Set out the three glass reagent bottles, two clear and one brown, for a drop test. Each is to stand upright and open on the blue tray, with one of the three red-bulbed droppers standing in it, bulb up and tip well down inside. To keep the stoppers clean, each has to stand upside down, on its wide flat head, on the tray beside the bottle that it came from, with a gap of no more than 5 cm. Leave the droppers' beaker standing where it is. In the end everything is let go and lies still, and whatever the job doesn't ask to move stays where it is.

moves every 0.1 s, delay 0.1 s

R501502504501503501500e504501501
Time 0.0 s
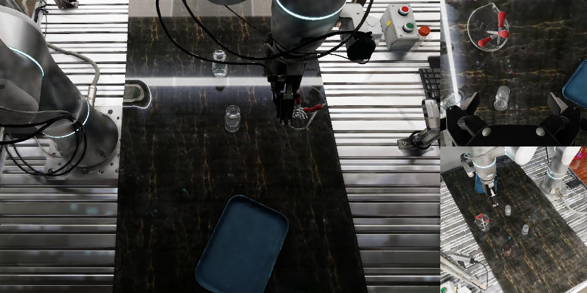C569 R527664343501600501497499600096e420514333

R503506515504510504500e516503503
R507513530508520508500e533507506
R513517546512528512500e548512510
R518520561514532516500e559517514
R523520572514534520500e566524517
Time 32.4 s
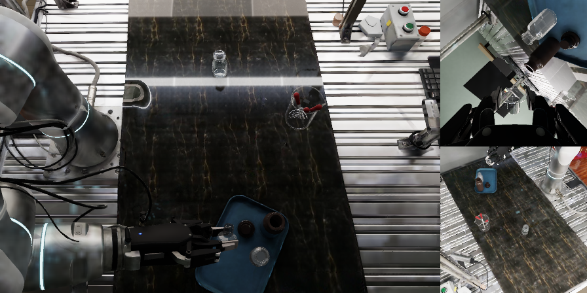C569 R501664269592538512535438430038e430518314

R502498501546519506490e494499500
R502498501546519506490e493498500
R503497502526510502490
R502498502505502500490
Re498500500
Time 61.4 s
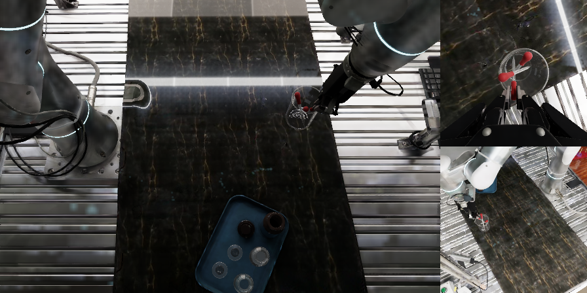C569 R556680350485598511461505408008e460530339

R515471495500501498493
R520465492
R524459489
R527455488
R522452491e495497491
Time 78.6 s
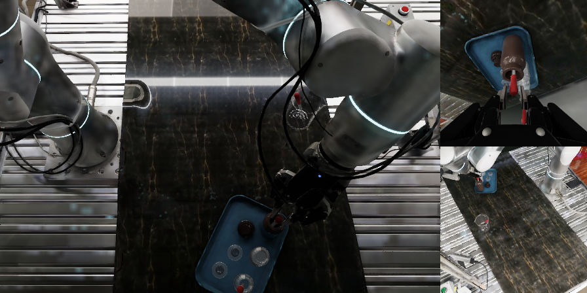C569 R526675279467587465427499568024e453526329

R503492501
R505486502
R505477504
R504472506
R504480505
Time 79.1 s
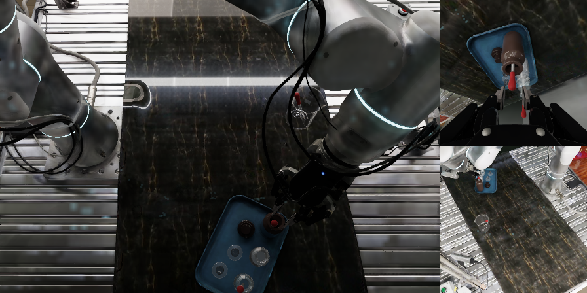C569 R526670279466587465427499568027e451526329

R504491504
R501498502
R499499502
R499499502
hold
hold
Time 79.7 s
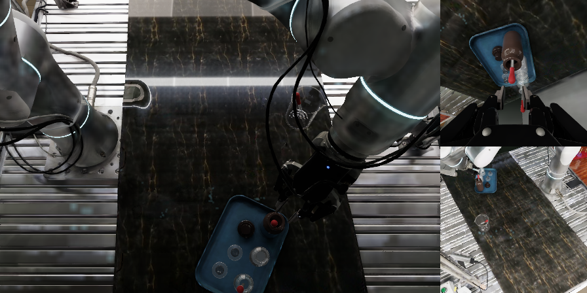C569 R527666280467588465427500568027e449524329

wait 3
R501501502500501500500e503501501
R503502506500503499500e503501502
R506502511499506497500e503501505
R509504517498508495500e503501508
R512505523498510493500e502500511
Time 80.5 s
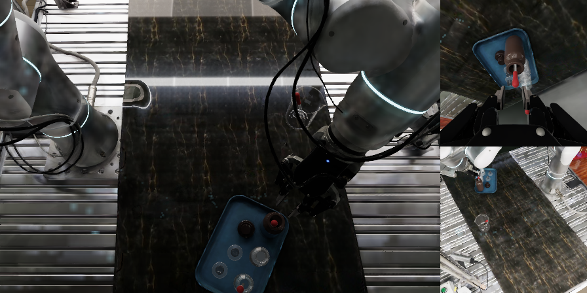C569 R528667284467588466432503573027e450524331

R514506529498512492500e502500513
R513505532498514491500e501500514
R516505537498516490500e500499516
R516505540498518489500e499499517
R517505543498518489500e499499519
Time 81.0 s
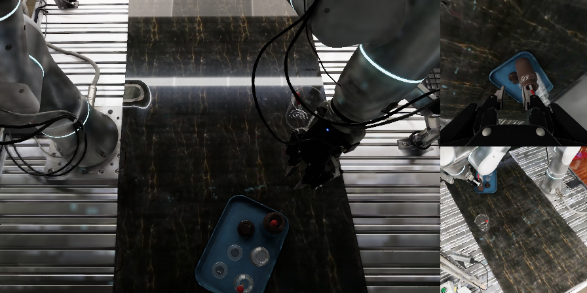C569 R535670301473592471456515588027e450524337

R516504545499519489500e498499519
R515503547500520489500e497499520
R514502547500521489500e496499520
R514501547500521489500e495499519
R513501546501521490500e495499518
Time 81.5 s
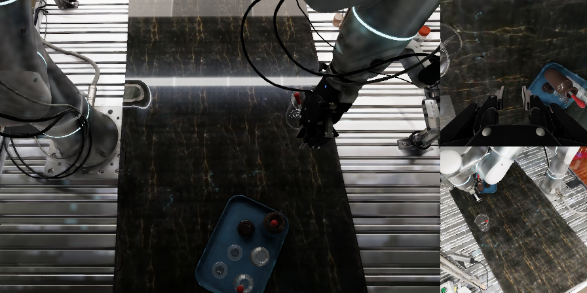C569 R542672325482596479497521598027e449524346

R511501545501520491500e495499518
R510500542501520492500e495499517
R508499541502518493500e494499515
R507498537502517493500e494499514
R507498533502515494500e494499512
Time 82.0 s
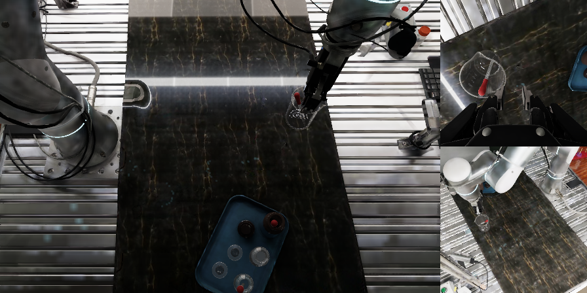C569 R546673347490599487536516592027e447524354

R505499528502513496500e496500510
R504499522502511497500e497500508
R505498515501507497500e497500506
R504498508500504498500e498500504
R502499503e499500502
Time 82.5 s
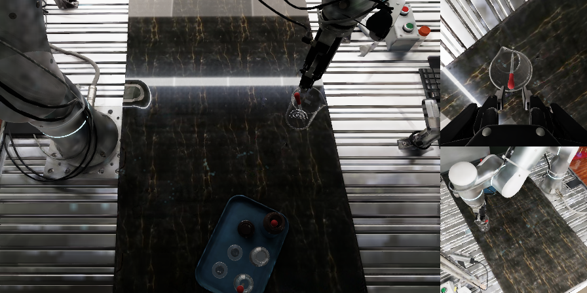C569 R548672359493599491554511584027e445523359

hold
R502500499
R502500499
R502500499
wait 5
R499506499
R498511498
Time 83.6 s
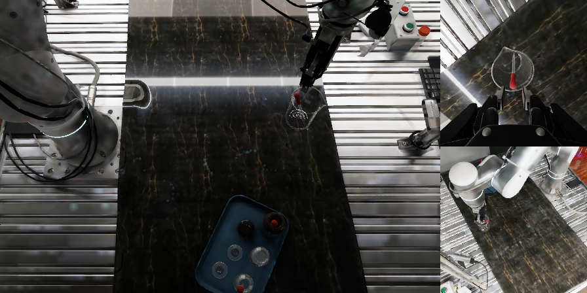C569 R549672360494599491555511583027e445524359

R495516496
R494518496
R495518496
R495516497
R495516497
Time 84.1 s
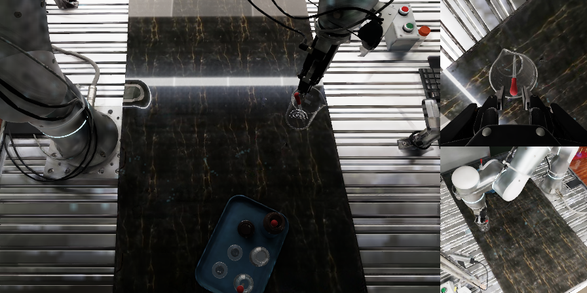C569 R548678359495599491555510583027e447525361

R496516497
R496517497
R496518497
R496518497
R495516497
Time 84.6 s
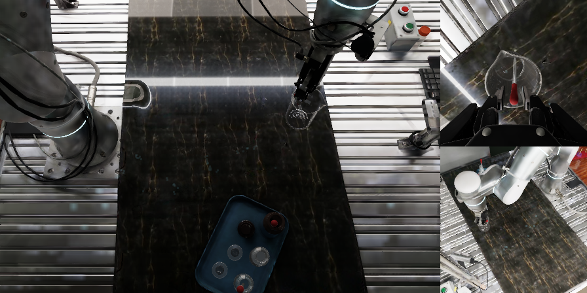C569 R548686359495599491555510583027e451527363

R497511498
R499508499
R500504500500500500474
R500501500500500500474
R499500500500500500475
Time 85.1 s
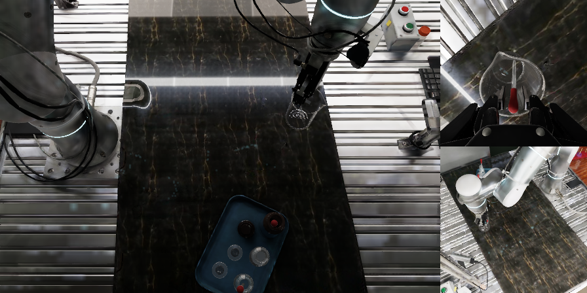C569 R548690358494599491555511583017e453529364

R499500500500500500493
R499500500500500500493
R499500500500500500494
R500496500
R501492501501499500494
R503485502
R505480503501500498494
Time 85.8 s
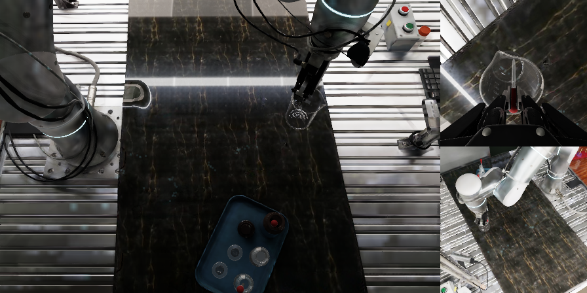C569 R547688358494599491555511583007e451528363

R504471504
R500465505
R493460511
R489456516
R491453515
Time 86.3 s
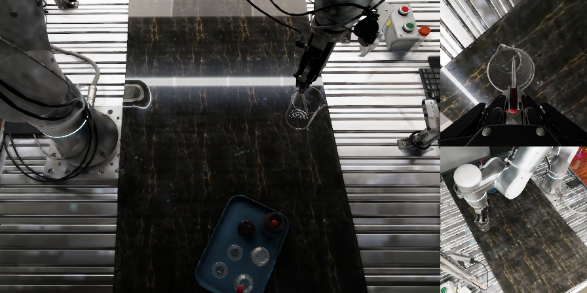C569 R546674361495599491555510583007e444523359

R497452510
R500454502
R500455499500500500494
R499471499
R505486502
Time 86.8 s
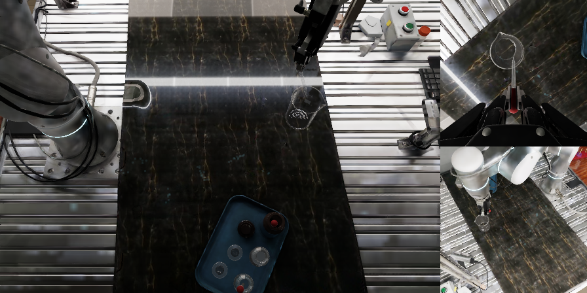C569 R542655363494599491555511583007e434518352

R501497501
hold
hold
R501499493501504499494e499499498
R505499474504516497494e496498492
R509499446508531494494e491495483
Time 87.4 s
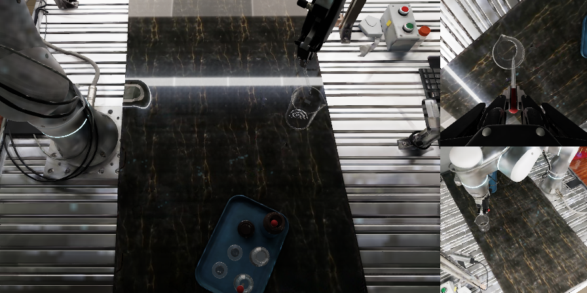C569 R543653362495600493559509580007e432517350

R509498414511545492494e486493475
R503498388514557491494e481492468
R493499372518566491494e476492464
R478503364520571491494e472493462
R463507363522572491494e468494462
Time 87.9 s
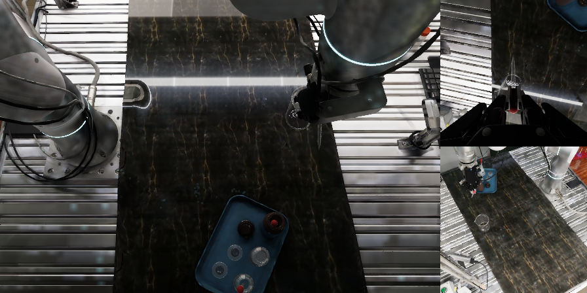C569 R546651320515598514599485501007e424514338

R448513375523569492494e467496465
R438517390522563494494e468497469
R438519413520554495494e470499473
R445519436518546496494e474500476
R456517459512529498494e482501484
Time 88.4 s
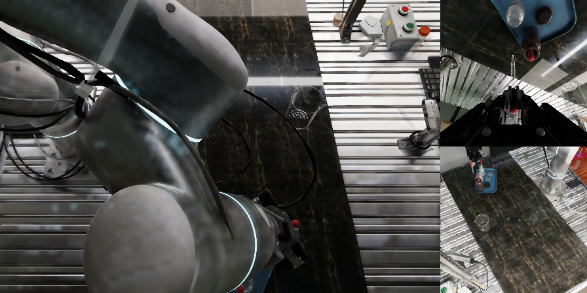C569 R525656268545588514543492410006e411512325

R481508486505510499494e492500494
R495502496
hold
hold
hold
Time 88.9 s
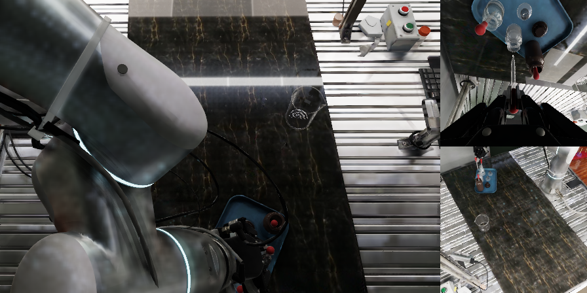C569 R517659262549586513528499404006e408513322

hold
R500504497499500501494
R499509495
R496512491499501502494
R494513487499502503494
R495508488499502503494
R495508488498502502494
